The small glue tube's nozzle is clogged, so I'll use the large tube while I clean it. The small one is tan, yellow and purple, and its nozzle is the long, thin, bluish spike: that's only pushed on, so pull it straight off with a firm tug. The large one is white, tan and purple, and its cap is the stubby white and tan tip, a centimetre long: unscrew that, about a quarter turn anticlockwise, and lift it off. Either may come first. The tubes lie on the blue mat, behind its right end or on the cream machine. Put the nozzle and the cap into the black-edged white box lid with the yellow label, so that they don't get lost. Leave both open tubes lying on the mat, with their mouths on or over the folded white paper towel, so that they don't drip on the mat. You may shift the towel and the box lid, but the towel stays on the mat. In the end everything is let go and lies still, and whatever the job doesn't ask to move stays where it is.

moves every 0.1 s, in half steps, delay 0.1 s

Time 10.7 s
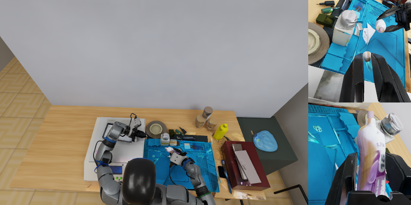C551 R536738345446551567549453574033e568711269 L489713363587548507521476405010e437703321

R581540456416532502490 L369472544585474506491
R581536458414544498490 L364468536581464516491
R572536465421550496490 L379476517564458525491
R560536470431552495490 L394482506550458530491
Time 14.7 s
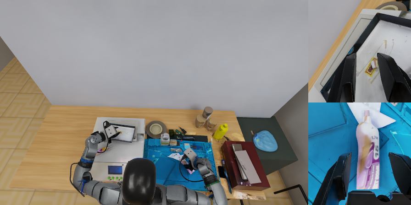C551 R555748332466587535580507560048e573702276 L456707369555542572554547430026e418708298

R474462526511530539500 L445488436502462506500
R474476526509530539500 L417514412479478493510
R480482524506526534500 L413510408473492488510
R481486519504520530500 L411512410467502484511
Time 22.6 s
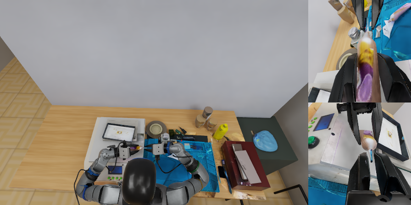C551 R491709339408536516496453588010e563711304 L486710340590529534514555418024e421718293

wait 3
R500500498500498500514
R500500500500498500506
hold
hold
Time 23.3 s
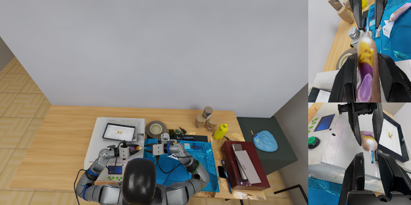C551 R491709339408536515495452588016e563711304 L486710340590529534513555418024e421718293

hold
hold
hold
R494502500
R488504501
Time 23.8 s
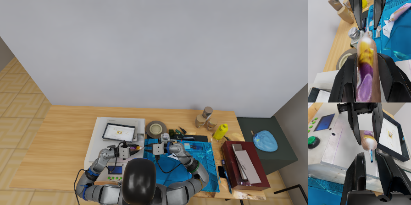C551 R491709339408536514495453588016e563711304 L486710340590529534513555418024e421718293

R492504503
R498502502
R500502500502502500485
R500502500500502500485
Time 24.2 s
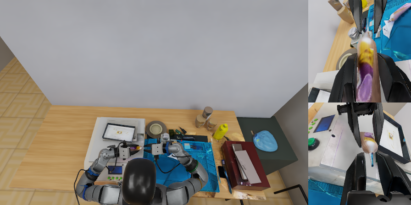C551 R490709339408536515496452588013e562711304 L486710340590529534513555418024e421718293

R500502500500502500488
R500502500500500500488
R500502500500500500488
hold
hold
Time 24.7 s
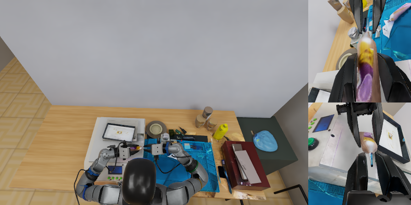C551 R490709339408536515496452588013e563711304 L486710340590529534513555418024e421718293

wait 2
R512496499
R524492496
R532488496
R538488499 L496502504
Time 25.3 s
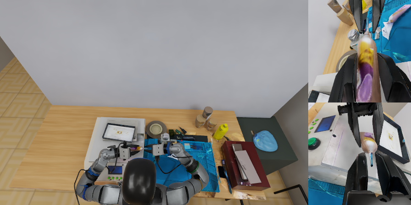C551 R492708337407535513494452588013e564711303 L487709339591527531511556418024e421718293

R540488503 L493504509498494502490
R540486505500506498490 L491506509496494502490
R538486505500506498493 L491506511496494502490
R536486505 L491508511496494502490
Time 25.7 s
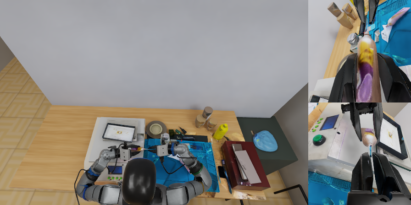C551 R499707338408537515496453588000e566710299 L487709340590527533513556418024e421718293

R524488504 L492508507496496502490
R508490499
R502494500
R500500500
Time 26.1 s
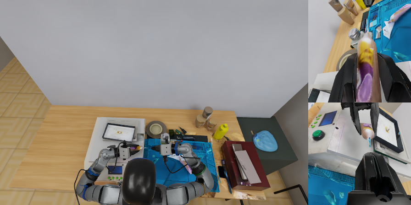C551 R501706338408537516496452588000e567710298 L486710340590528534513555418024e421718293

hold
hold
hold
hold
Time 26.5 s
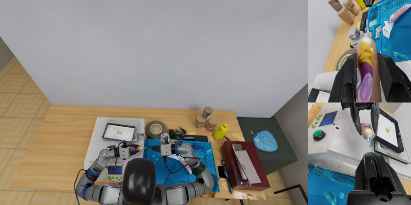C551 R501706338408536516496452588000e567710298 L486710340590528534513555418024e421718293

R496500502500498506522
R492502505499494514522
R482506507499492516515
R477510508501494514500
R468512506500496506500
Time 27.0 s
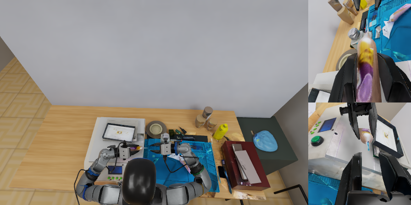C551 R498707339405528512497453588022e565713299 L486710340590528534513555418024e421718293

R464510505
R468510504
R472510502
R480506499
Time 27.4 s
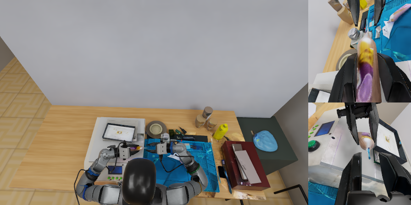C551 R492709340404527511498453588022e562715301 L486710340590528534513555418024e421718293

R486502499
R494500498
R496498498
hold
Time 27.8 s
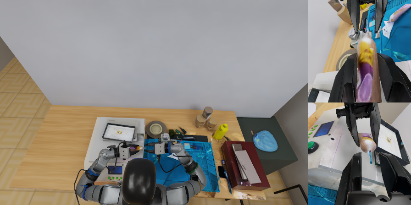C551 R491709340404527511497453588022e561715302 L486710340590528534513555418024e421718293

hold
hold
hold
hold
hold
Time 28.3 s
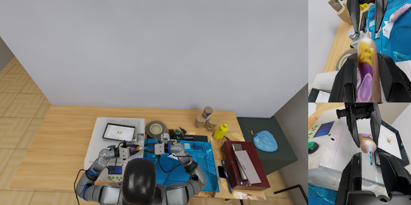C551 R490709339404527511497453588022e561715302 L486710340590528534513555418024e421718293

hold
R500500500500500500478
R500500500500500500478
R500500502500500500490
R500500502500500500490
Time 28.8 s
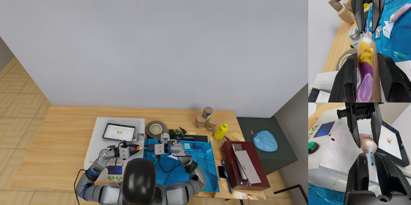C551 R490709339404527511497453588012e562715301 L486710340590528534514555418024e421718293

R500500500500500500490
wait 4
R520494499 L492502501
R538486495 L484504501
R552480498 L476504504
R559478506500508500490 L471508512498494500490
R546480503500504502494 L480504507
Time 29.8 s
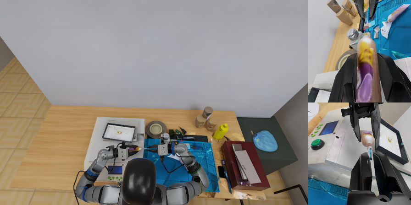C551 R498707339405528512497453588007e564714299 L483711340590529533513554417024e420718291

R532482494500498502494 L490496503
R518488497500498502494 L494496504
R510494497 L498498504
R504498498 L498498504
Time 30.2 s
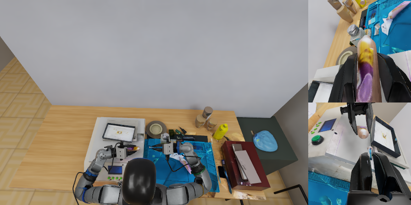C551 R501705338405527512497452588007e566713297 L482711340590529533513555417024e420718290

hold
hold
R512496499500500502494 L520508501492496507490
R520492503 L540520497483492515490
R527490508502504504495 L551528488472494524490
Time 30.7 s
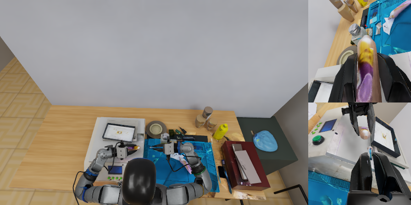C551 R504705339404526512498452587007e566713296 L486711341587535535512553416024e421715296

R529488512504504506494 L549530480466494527490
R527488514504506506495 L541530479464494529490
R525488516507506508494 L536534477464492531490
R525488518507506508494 L535534479464492531490
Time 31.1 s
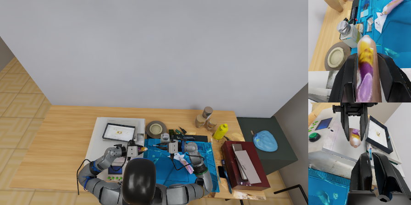C551 R508703341404523516502450586007e566713295 L493712339581550531508543410024e425710308

R526488520507506508494 L533536482464492531490
R530486526509508509495 L535538485466488531490e574458573
R532486530511510509494 L539538491470484532490e565438559
R539482539515512513494 L555552488468486532490
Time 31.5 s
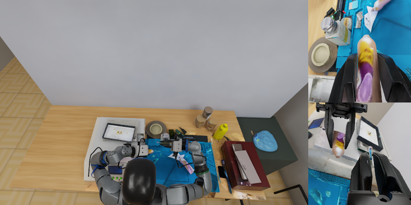C551 R512701345404516521509446584007e565714296 L502716337570566527507531405024e438704322

R546480547517514515495 L571560489470484526490
R552476554519518517494 L584574502479480516490
R554476556519520517495e495496518 L588578518490474507490e573508513
R554476556519522517495e495494520 L591584531502474496490e562536501
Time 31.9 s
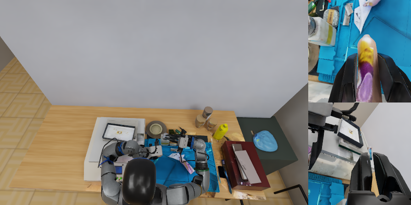C551 R521697354405504532523439576007e563715298 L517727336560576523514518403024e452701328

R554476556517520517495 L587588542511472487490
R550476552517518517495 L575584543517476481490
R550478550517518515495 L563576541521482480490
R539486539513516511494 L541552533519490485490
